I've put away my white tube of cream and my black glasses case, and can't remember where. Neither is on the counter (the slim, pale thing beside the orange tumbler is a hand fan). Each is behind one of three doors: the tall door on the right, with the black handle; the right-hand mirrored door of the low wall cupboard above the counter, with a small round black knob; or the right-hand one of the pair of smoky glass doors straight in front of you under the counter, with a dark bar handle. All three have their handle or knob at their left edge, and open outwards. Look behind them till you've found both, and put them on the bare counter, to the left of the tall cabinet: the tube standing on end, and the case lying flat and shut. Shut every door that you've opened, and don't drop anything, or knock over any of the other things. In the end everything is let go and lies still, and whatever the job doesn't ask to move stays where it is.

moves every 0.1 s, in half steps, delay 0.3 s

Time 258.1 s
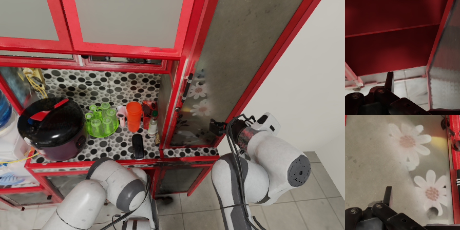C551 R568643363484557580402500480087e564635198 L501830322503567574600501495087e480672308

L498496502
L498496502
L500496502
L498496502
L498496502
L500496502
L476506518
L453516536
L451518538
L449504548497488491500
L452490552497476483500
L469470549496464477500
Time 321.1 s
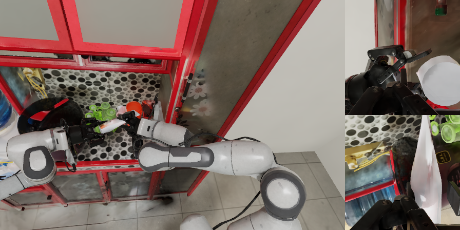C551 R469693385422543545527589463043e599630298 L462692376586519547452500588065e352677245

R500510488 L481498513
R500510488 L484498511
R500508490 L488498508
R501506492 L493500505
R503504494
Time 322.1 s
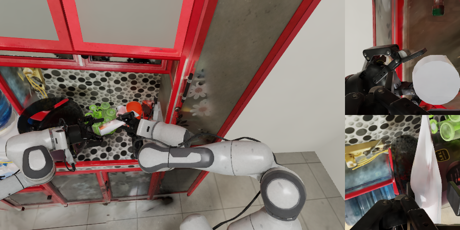C551 R469693383421543544528589463042e599630298 L460692377586519548451500587087e352677245

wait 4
L478494486
L456490474
L430482461
L415472452500498500500
L436470458
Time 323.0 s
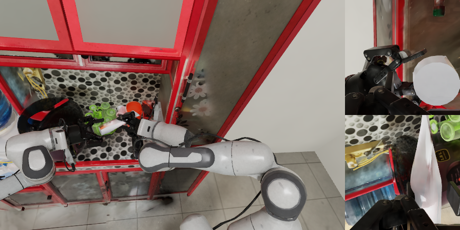C551 R469693384421543544527589463042e600631298 L460692376586520547452501588087e352677243

L441464457502494500500
L445458456500492502500
L445454458498490502500e528470412
R503500494504498491490 L437450456493484503500e538456403
R506502489505496481490 L431450455491480506500
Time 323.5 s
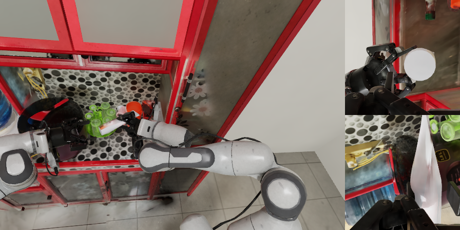C551 R469693384421543544527589463042e600631298 L446690371584522549450500587087e354677228

R510502488507494473490 L435460456488478510500
R513506486509494463490 L432462457484474511500
R514512488510494457490 L432464459481470513500
R512516490510496457490 L441470465482472511500
R511526494508498453490 L443472467482470511500
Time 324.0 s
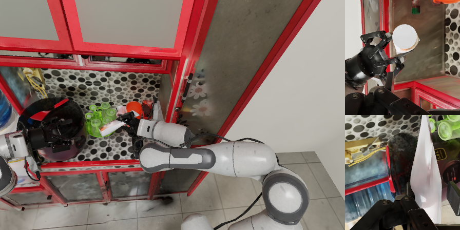C551 R470692382422546542533588466042e599628294 L432680364578524557442498581087e360673212

R509530497508498446490 L442472469482466511500
R506538503506500442490 L461482479484474507500
R503542509505502440490 L480494486487484504500
R497552516505506440490 L497506495490492500500
R492560521503508440490 L508506499492496497500
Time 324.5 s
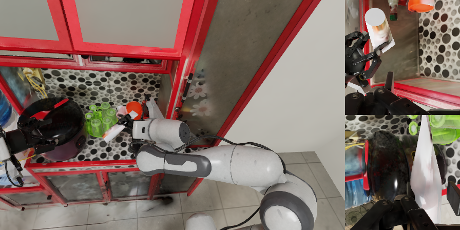C551 R472694378434563541559577476042e587616281 L418672358564534569427497568087e370664197

R490566525505510440490 L510504502493498495500
R487570528505512440490 L510502502495498495500
R484570532508514445490 L506500501
R484568534509514449490 L504498501
R481564535514514454490
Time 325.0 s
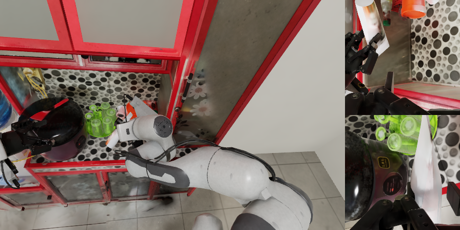C551 R472700378456579544581556480042e569609272 L417672357562537570425498567087e374661194

R480562533518514458490
R476558532521512463490
R474558530524510468490
R472556530528508470490
R470558529529508473490
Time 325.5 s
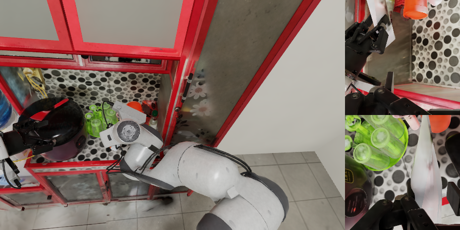C551 R472710381485584553594529481042e553608273 L418672357562538569425500567087e374660194

R468558529532504477490
R464558528534502480490
R461562526535498484490
R459564523537496486490
R457572523536492490490
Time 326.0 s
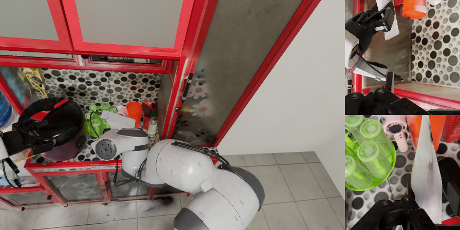C551 R471718386501573568598513484042e541610277 L417672357561537569425500566087e374660194

R458578521536488492490
R458580521535484496490
R458580521533482500490
R463594516524484502490
R466602510515486505490
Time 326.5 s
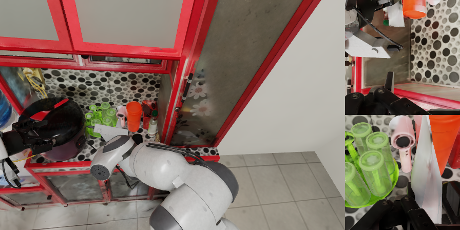C551 R467726390503554584600506493042e529615280 L417672357561537570425500566087e374660194

R471596505509492506490
R476592500503496505490
R480582496e448544527
R483576495e457540525
R487568494
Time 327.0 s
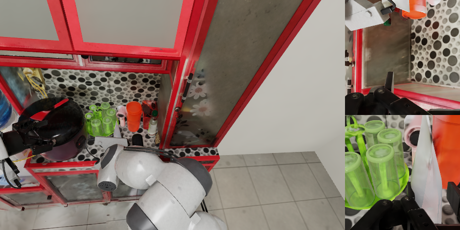C551 R464738394494541591600505504042e517621284 L417672357561537570425500566087e374660194

R491560496497502506490
R493556495497502506490
R495552495495502503490
R495552493495502503490
R495552493495502503490
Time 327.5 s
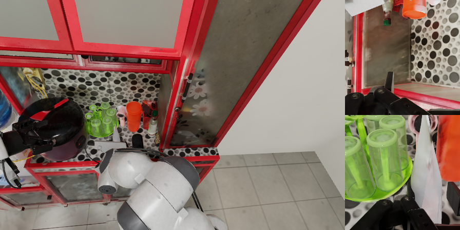C551 R463746394493539592600506505042e512626286 L417672357561537570425500566087e374660194

R495552493495502505490
R496550491495502505490
R496546491495502503490
R496540491
R496536491
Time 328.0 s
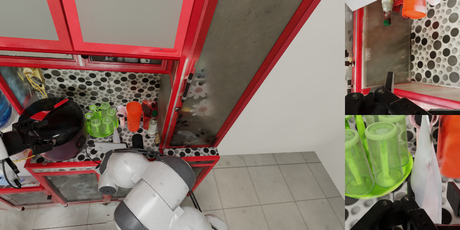C551 R463749394493539592600506506042e510628287 L417672357561537570425500566087e374660194

R496534491495502503490
R497534491495502503490
R497530493
R499522496
R500514498
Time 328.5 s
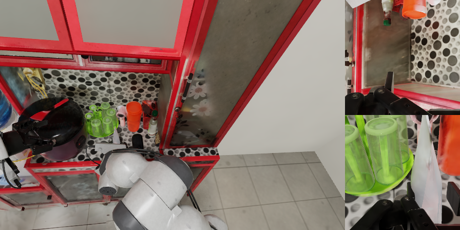C551 R462752394493540591600506505042e509629288 L417672357561537570425500566087e374660194

R503514496
R503514494
R503514494
R503514494
R503514494
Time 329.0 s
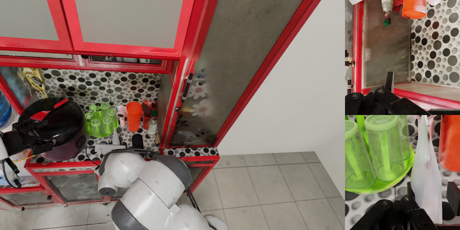C551 R462753394493540591600507505042e508630288 L417672357561537570425500566087e374660194

R503514494
R503514494
R503514494
R503514494
R503510496
R502504498
R502504498498502500540
R502504498498502500540
R502504498498502500540
R502500498498502500537
R502494500498502500529
R500490500500502500520
R500490500500500500510
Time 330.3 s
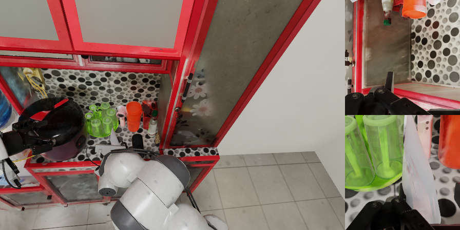C551 R462754393493541591600507505063e507630289 L417672357561537570425500566087e374660194

R500490498
R502492498
R502492498
R502494498
R504494499
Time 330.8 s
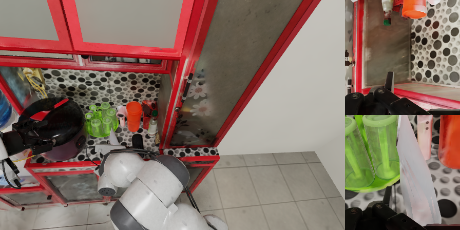C551 R462754394493540591600508504087e507631289 L417672357561537570425500566087e374660194

R504496499
R505498497
R505498497
R505486474
R506474452
R506458430
